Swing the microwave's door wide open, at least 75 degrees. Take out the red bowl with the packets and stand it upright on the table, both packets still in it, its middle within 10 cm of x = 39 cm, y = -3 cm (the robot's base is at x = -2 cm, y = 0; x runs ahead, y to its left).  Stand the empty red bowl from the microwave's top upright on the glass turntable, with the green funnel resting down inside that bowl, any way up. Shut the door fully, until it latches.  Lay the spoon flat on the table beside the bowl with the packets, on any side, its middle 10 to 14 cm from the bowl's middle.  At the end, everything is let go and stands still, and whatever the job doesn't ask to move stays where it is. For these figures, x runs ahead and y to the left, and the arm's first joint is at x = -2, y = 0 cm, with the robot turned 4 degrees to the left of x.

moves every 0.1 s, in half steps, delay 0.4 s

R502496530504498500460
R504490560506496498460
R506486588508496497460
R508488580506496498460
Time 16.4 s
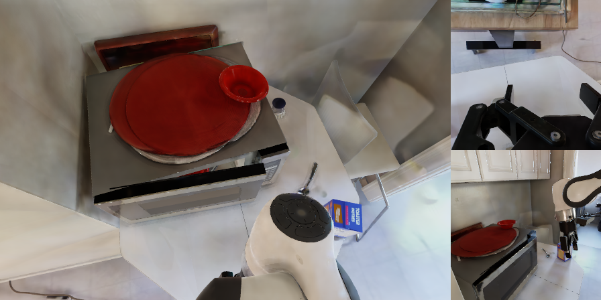C563 R509657242490596473401488493089e538556149

R510488589506494498460
R513488599508492497460
R516486611510492495460
R514488591506494496461
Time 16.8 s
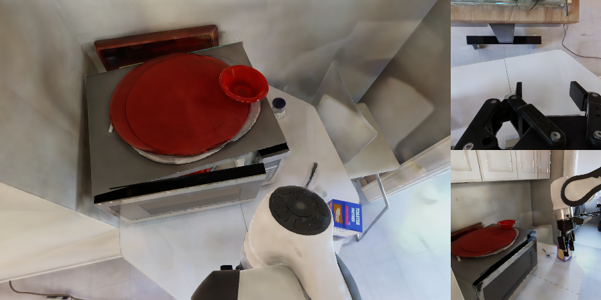C563 R509655249491597477401489492058e537556152

R515488593506494496471
R515488599508492497480
R518486611510492497489
R516490591508494497500
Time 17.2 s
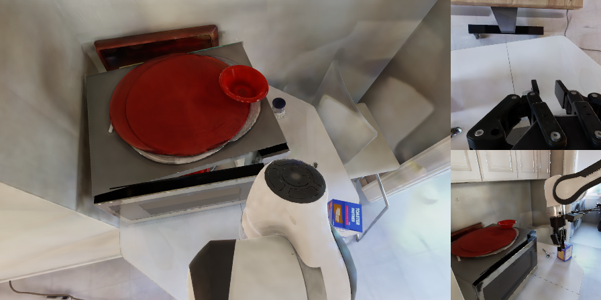C563 R509653260492598481401490490020e536554160

R517490593508494495500
R515490599508492495500
R516488611510492495500
R515492593508492497500
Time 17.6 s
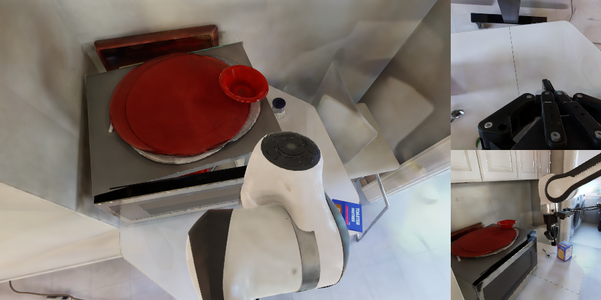C563 R510652271494599484401491487000e535554169

R517494597508494497500
R517494601508492495500
R518492613510492495500
R515494593508492495500
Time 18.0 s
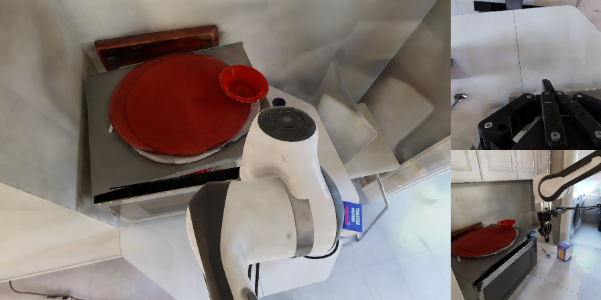C563 R510650284495599488401493485000e534554178

R515496597508494497500
R515498601508492495500
R516496609510492495500
R515496593508494495500
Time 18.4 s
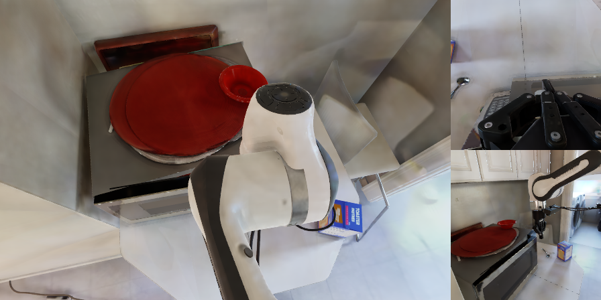C563 R511650294497600492402495482000e533556185

R514498587508494497500
R515498577508494497500
R515496573508494497500
R515494565506494498500
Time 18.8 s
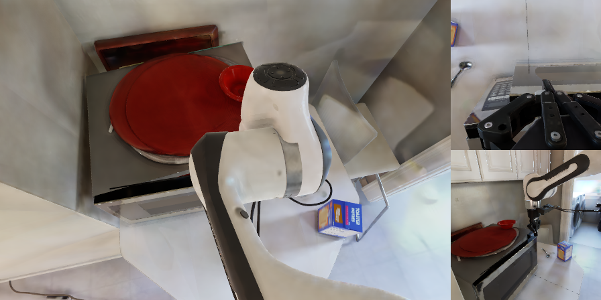C563 R512650307498600495402497480000e532558194

R512494557506494498500
R511496549506494498500
R513496545504496496500
R513496541504496496500
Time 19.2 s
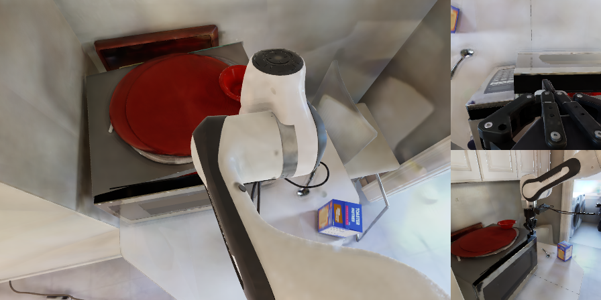C563 R512650313498600498402498479000e531560199

R513496541504496498500
R513496539504496498500
R512496533504496498500
R512496527
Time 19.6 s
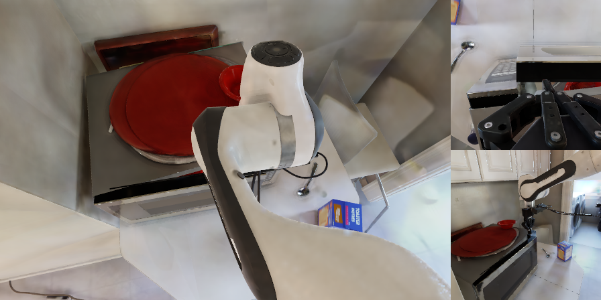C563 R513650318499600499402499478000e531561202

R512496523
R513496519
R513496519
R511496515
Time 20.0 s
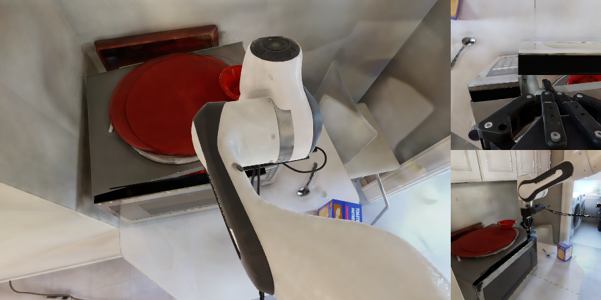C563 R513650320499600500402499478000e531562204

R507498512
R502500506
hold
hold
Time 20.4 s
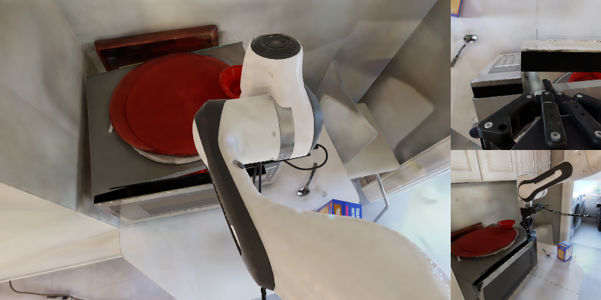C563 R514649322500600501403500477000e531562205

hold
hold
hold
hold
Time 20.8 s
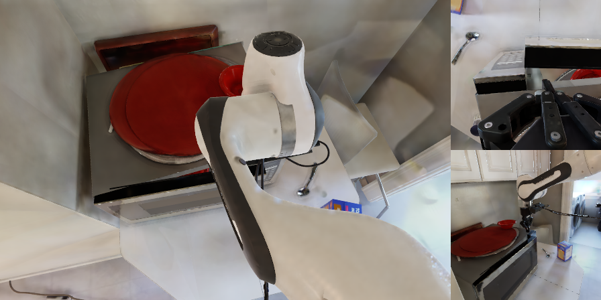C563 R514650323500600501403500476000e531563206

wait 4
R496516498
R496534498
R496552498
R496566498
R496570498
R494568498
R497554490
R501540480
R504522470
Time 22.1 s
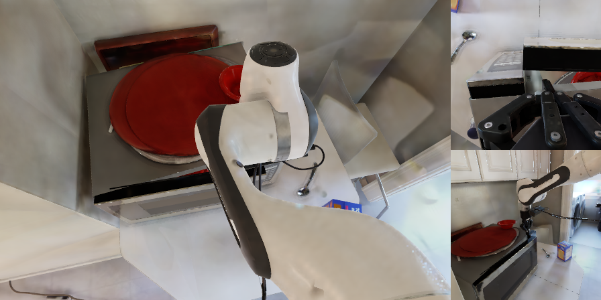C563 R514658323500600501403500476000e530564207

R505510462
R507502451502500500500
R506496443
R503494424502496502500
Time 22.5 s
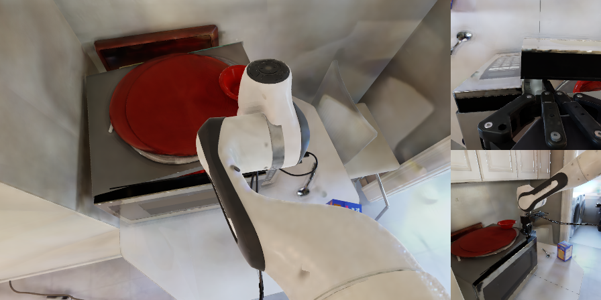C563 R513664323500600500403500476000e530564208

R501494406502492504500
R496496392502490506500
R494496382503488508500
R487496377503490510500
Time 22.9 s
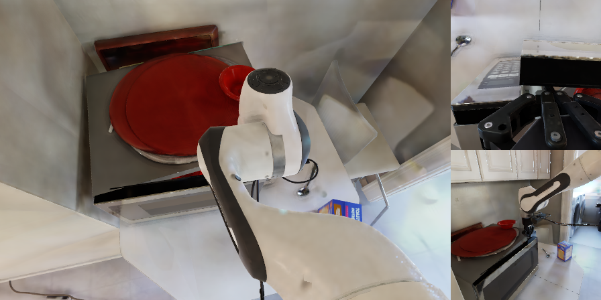C563 R514664317500600501403500475000e531562203

R481496375503490512500
R480496387503492510500
R476498387505494510500
R470498388505494510500
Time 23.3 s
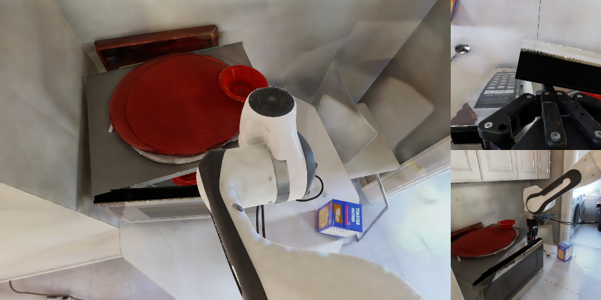C563 R513664306499600501405499469000e532558194

R468500390503494512500
R464500388503494512500
R462498388503494512500
R458498391505494510500
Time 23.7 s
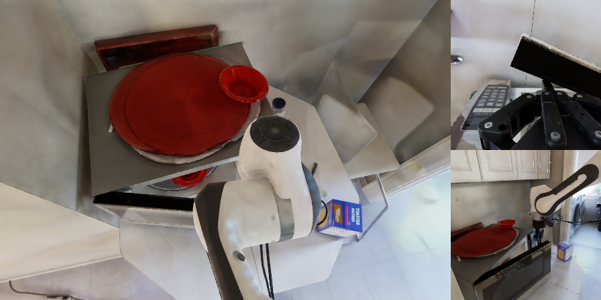C563 R511664293497600501407498465000e533555182

R454498391505494510500
R450500391505494510500
R449500395503494512500
R445500398503496512500
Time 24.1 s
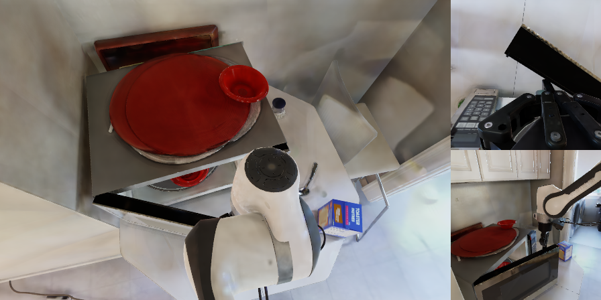C563 R506664279495600501408496460000e534554170

R441500402503496512500
R444500410503496510500
R440502412503496510500
R436502414503498510500
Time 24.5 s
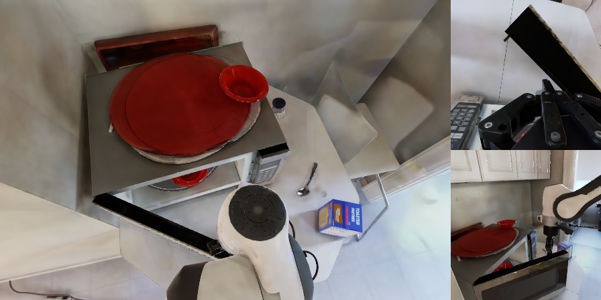C563 R497663265492600502411494455000e536555158

R443502424503500510500
R437502426503500510500
R433502427503500512500
R444504440501500510500
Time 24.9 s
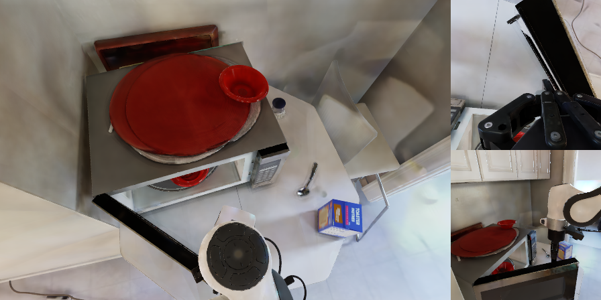C563 R490663255490599502414492450000e538556150

R440504442501500510500
R436504442501498512500
R426504443501498512500
R424504443501496512500
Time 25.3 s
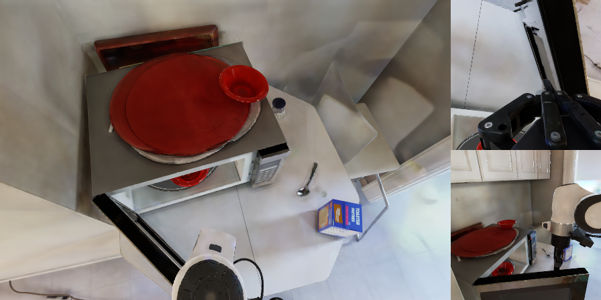C563 R479663245487599503417491446000e540558144

R428504451501496512500
R433504457499496512500
R439504462499496512500
R444506468499496510500
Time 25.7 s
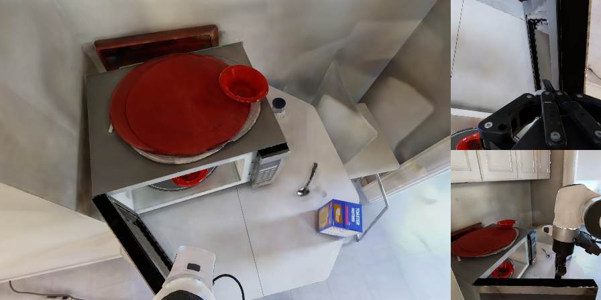C563 R470663239485599503420489442000e542558143

R444508472499496510500
R444508474497496510500
R459508489499500512500
R472508504499504516500
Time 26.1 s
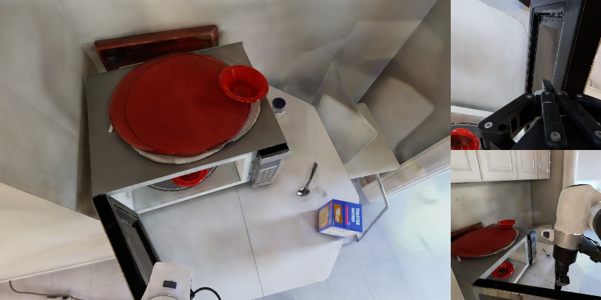C563 R461662233480598504424488436000e543558143

R504508530503512520500
R532512550506518524500
R552514560508522524500
R561520568510524525500
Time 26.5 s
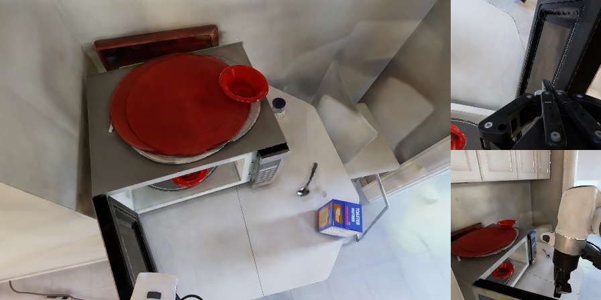C563 R456662232477597505426486434000e543558144

R563522570510526525500
R561526572512526525500
R550522555507522520500
R546528557507520520500
